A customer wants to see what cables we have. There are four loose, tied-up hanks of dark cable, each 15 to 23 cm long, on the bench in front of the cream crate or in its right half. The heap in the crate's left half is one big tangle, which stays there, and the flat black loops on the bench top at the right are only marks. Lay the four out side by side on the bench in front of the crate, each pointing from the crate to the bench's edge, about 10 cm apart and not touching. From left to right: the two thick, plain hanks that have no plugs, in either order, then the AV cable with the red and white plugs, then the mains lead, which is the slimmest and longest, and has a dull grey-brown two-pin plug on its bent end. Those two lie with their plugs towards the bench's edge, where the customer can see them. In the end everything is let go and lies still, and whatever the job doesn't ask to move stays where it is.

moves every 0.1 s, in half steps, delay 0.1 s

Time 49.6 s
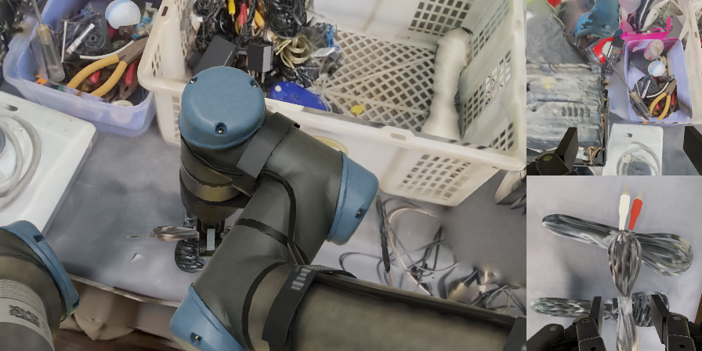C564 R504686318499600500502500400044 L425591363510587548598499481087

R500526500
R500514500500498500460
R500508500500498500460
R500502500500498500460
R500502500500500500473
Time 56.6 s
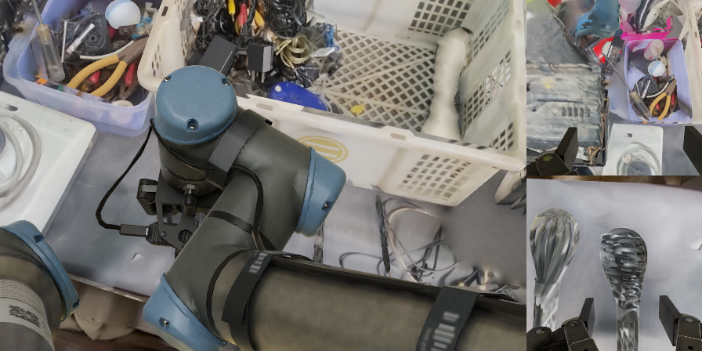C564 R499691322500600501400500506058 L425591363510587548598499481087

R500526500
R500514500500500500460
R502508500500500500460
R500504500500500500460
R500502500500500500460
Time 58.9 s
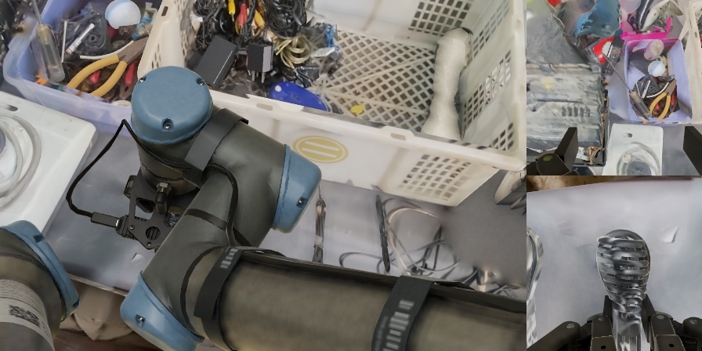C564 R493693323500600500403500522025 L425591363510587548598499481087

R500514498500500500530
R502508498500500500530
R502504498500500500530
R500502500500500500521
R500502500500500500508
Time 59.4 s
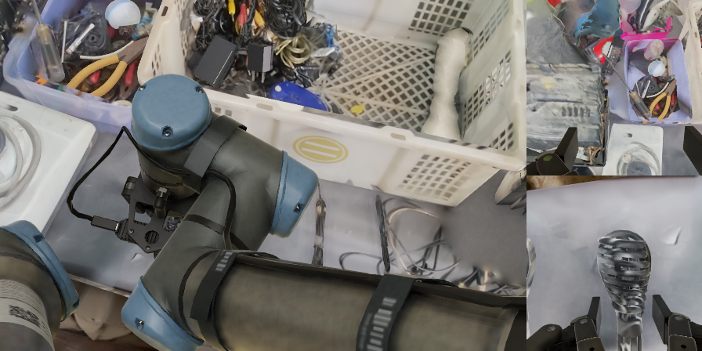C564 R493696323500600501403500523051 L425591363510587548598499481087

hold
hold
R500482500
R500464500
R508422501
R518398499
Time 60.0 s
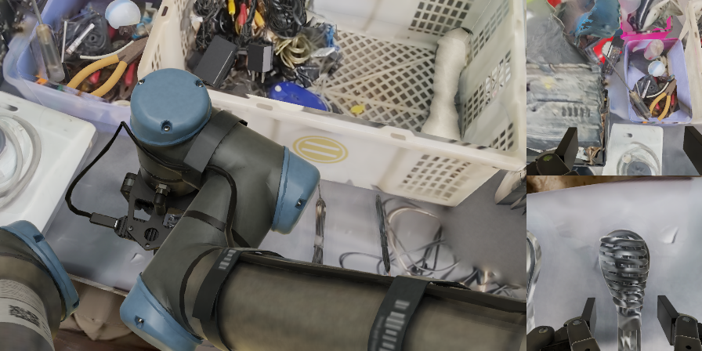C564 R494692322500600500403500523055 L425591363510587548598499481087

R546382493500498502508
R569388488500496500508
R590394483500496500516
R594398480500496500508
R592404480500496502516
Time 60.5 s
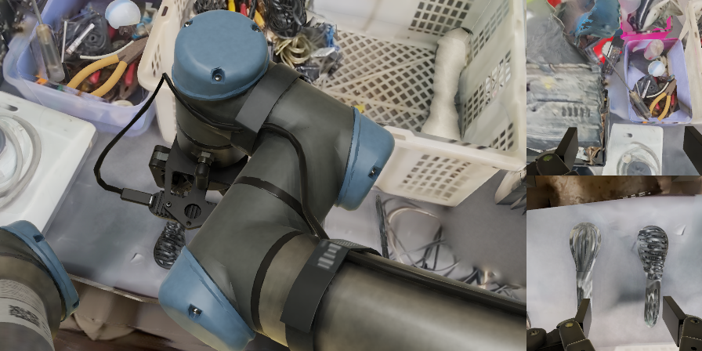C564 R507668320500600500402500521067 L425591363510587548598499481087

R584406482500496500508
R563428489500498500516
R546444493500500500508
R522474499500500500508
R510486499
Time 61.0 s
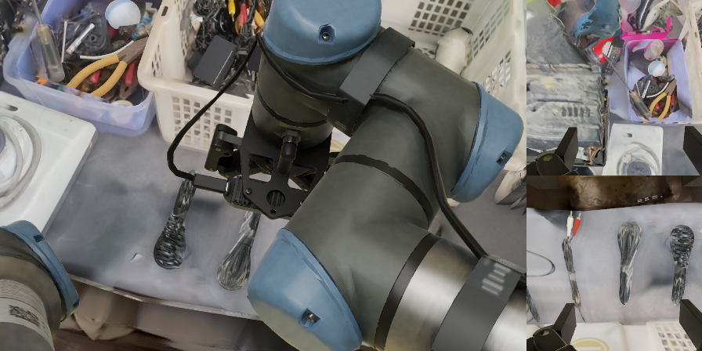C564 R522651317500600500402500519087 L425591363510587548598499481087

hold
hold
hold
hold
hold
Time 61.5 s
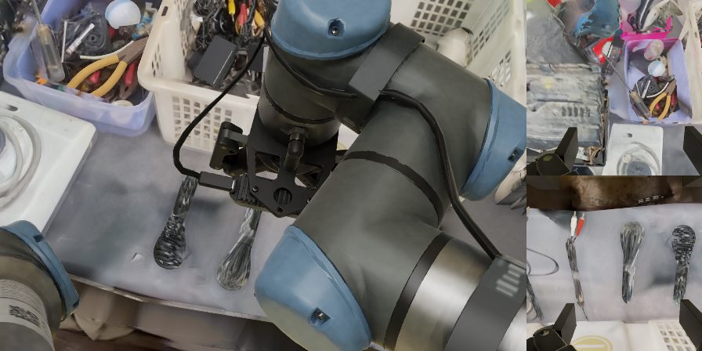C564 R522650317500600500402500519087 L425591363510587548598499481087

hold
hold
hold
hold
hold
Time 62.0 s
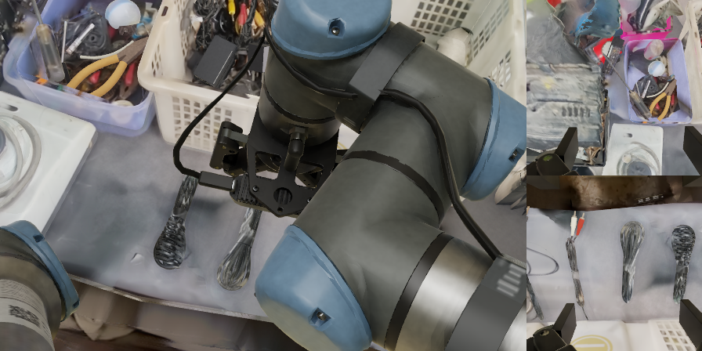C564 R522650317500600500402500519087 L425591363510587548598499481087

hold
hold
hold
hold
hold
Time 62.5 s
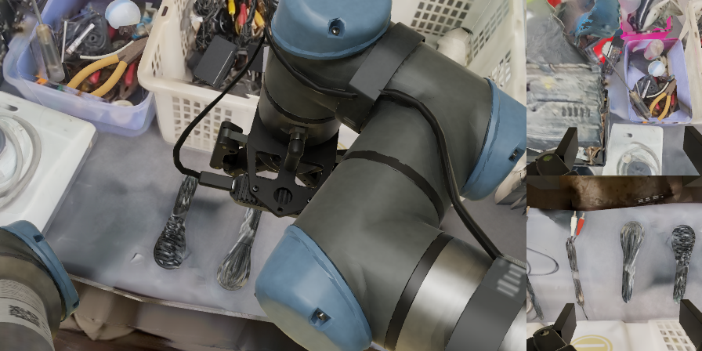C564 R522650317500600500402500519087 L425591363510587548598499481087

done
